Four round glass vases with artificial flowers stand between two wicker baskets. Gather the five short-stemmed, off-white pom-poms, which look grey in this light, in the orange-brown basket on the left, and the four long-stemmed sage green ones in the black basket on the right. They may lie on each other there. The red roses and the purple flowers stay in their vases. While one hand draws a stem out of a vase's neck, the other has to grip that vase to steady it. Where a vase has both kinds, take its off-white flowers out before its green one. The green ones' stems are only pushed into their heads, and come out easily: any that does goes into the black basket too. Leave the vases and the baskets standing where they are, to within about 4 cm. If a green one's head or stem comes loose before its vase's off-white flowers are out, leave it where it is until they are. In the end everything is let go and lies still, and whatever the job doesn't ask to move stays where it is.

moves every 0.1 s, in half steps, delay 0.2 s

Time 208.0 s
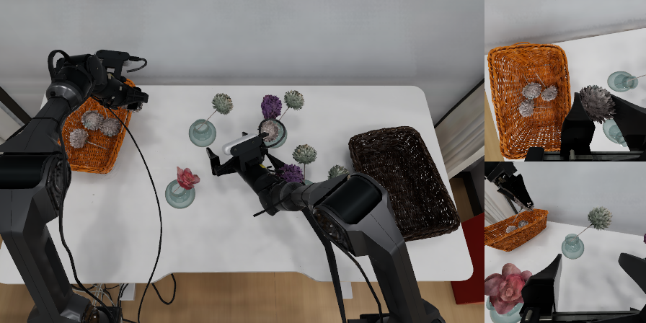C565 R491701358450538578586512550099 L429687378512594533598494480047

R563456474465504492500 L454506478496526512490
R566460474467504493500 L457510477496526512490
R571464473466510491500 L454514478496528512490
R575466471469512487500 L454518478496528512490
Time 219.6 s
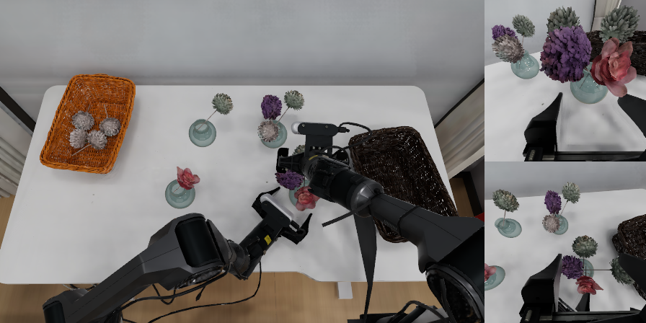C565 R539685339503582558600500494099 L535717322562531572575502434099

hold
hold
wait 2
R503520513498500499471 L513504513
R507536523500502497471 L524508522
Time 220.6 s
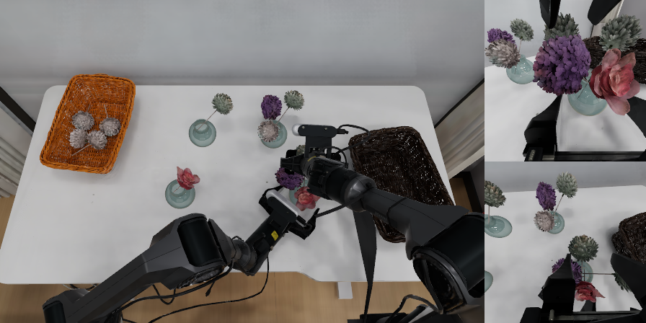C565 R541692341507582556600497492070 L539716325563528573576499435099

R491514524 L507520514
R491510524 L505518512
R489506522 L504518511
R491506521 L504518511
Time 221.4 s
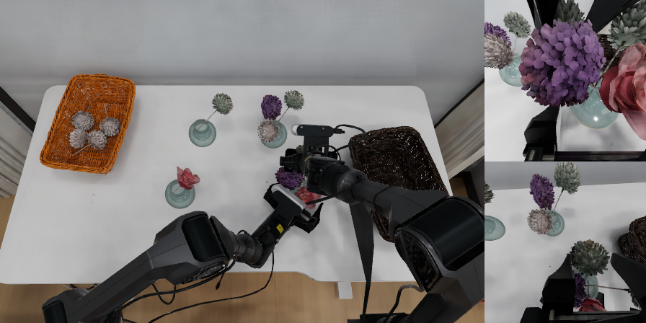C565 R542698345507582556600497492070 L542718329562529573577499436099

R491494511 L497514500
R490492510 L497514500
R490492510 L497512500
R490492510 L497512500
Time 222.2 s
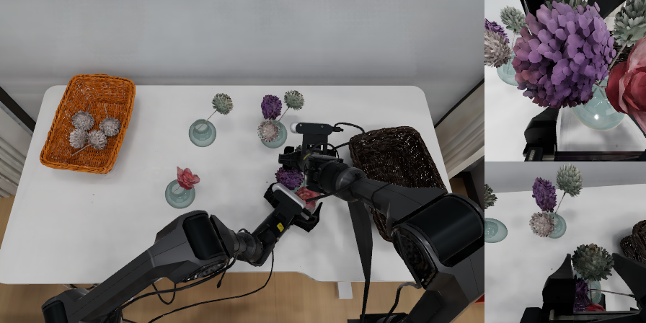C565 R541698347506582557600499492070 L543720330562530573576500435099

hold
hold
R500500500498500499460 L500500500501500498470
R500500500500500500460 L500500500501500498470
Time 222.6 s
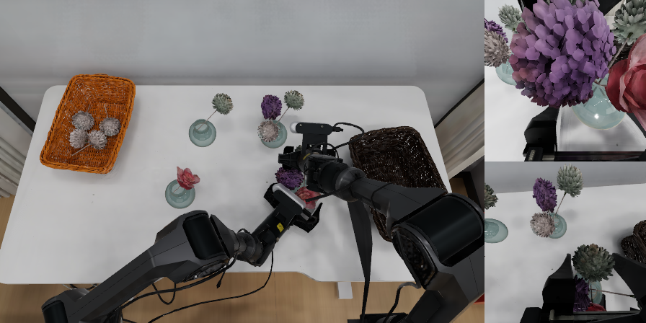C565 R541698347505582558600499492070 L543720330562531572576500435099

R500500500500500500473 L500498500501500498483
R501500498498500499489 L499498502501500498490
R501500498498500499489 L499498502501500498490
R501500498498500499489 L499498502500500500490
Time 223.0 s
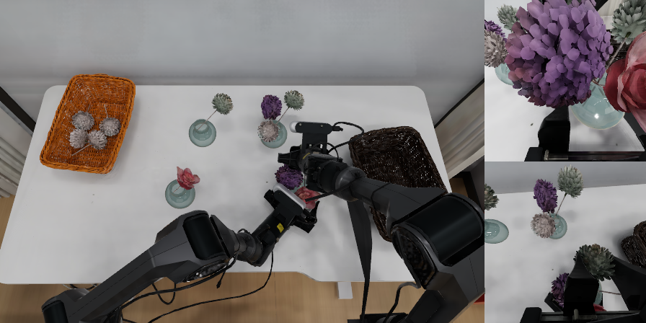C565 R541698347505582558600499492040 L543721330562531572576501435080

R497482516503500500490
R493464533504500501490
R497468529
R503466528
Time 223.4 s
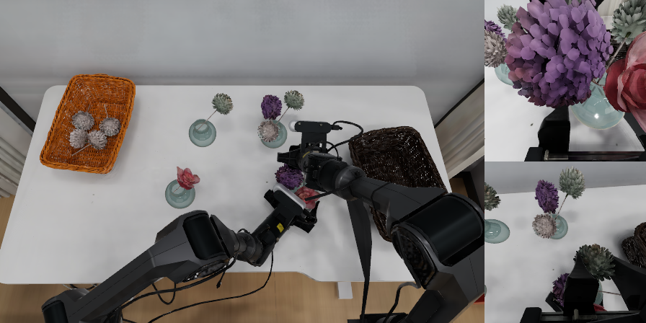C565 R540697349504581558600500493040 L543721330562531572576501435080

R505468525
R504466527
R506474518
R505480512
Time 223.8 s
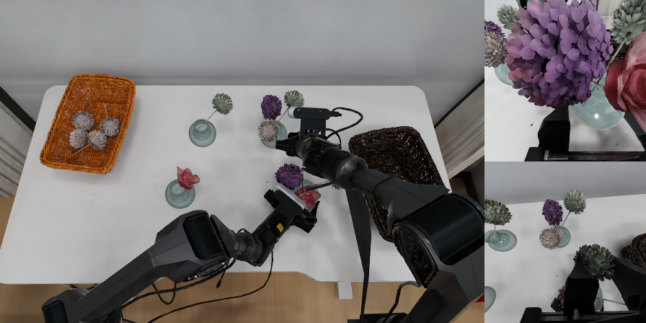C565 R538691354503580559600501493040 L543721330562531572576501434080

R505482509
R505482509
R505484509
R506486508
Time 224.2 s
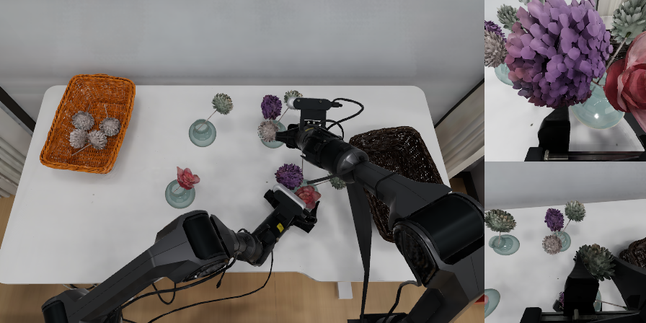C565 R538688356503580559600500494040 L543721330562531572575501434080

R506484508
R505486507
R505492504
R504496501
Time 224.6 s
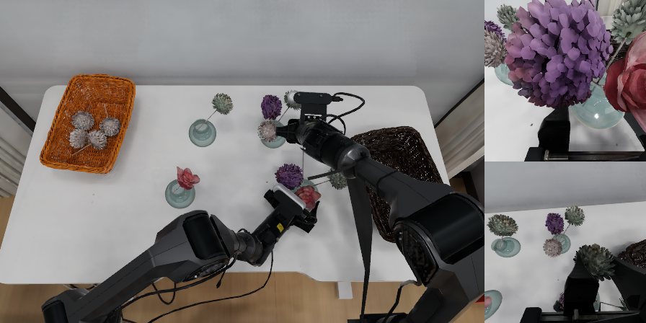C565 R538685358504581559600500493039 L543721330562531572575501434080

R507500498
R507500498
R507500498
R507500498
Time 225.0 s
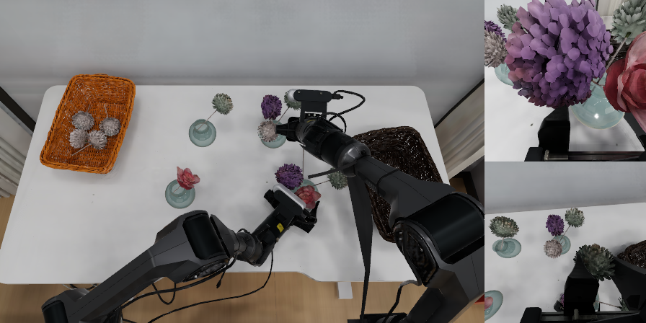C565 R538684359504581559600500493039 L543721330562531572575501434080

R504500498
hold
hold
hold
hold
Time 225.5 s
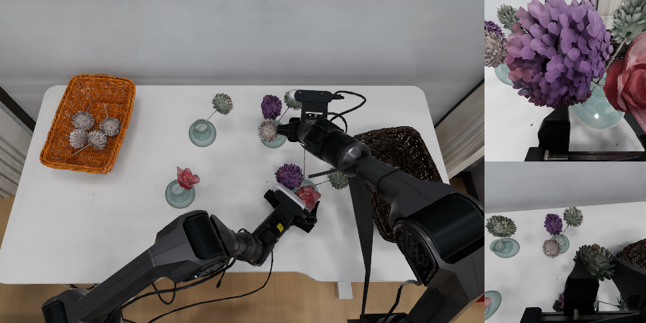C565 R539684358505581558600499493039 L543721330562531572575501434080

R524498517498504499490
R549498535494506498490
R549500535494506498490
R557502534491506498490
R563502533488506498490
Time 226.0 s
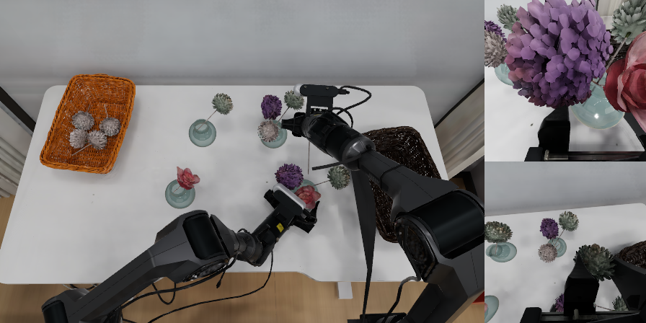C565 R543684362507582557600499490039 L543721330562531572575501434080

R572500538486506499490
R555502527487504500490
R560500512483504502490
R567500503480506502490
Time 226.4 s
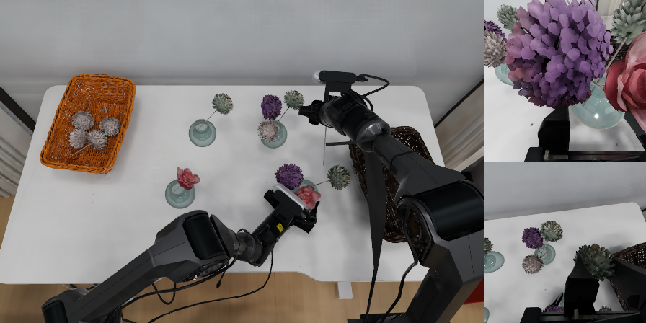C565 R554683368510585552599497486039 L543721330562531572575501434080

R578496502476506504490
R560498500480504502490
R558504483479504504490
R562512471476504504490
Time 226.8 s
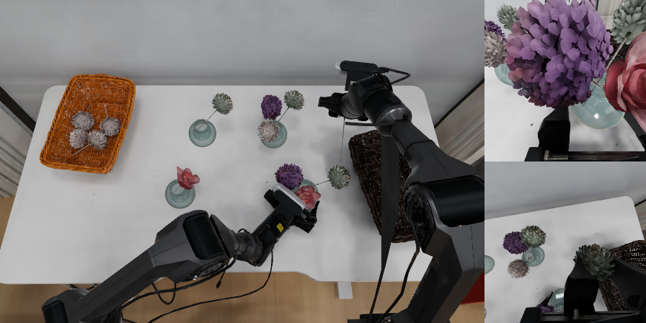C565 R565682370510590542598497482039 L543721330562531572575501434080

R569514463472506506490
R556512473479504504490
R551522469481504505490
R552532465479504506490
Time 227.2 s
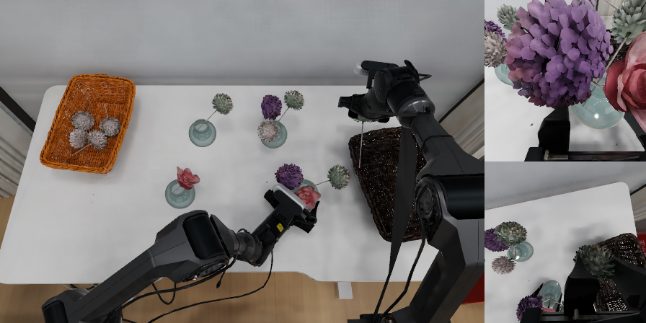C565 R576683366509595530598497479039 L543721330562531572575501434080

R560540458477506507490
R546534465482504506490
R541544466482504506490
R539556462482504506490
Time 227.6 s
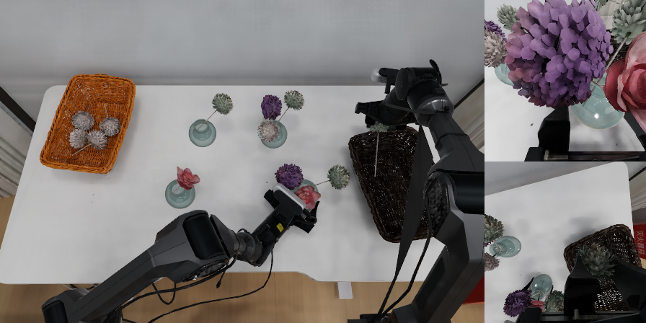C565 R586686361507598519597497477039 L543721330562531572575501434080

R544568453481504508490
R533556463484504507490
R527562470488504505490
R521566478489504504490
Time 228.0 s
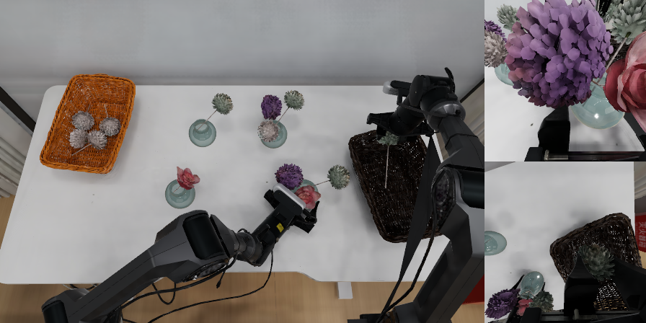C565 R593693355504599510597498475039 L543721330562531572575501434080

R518570478492502504490
R518564481493502502490
R512544489
R507536495
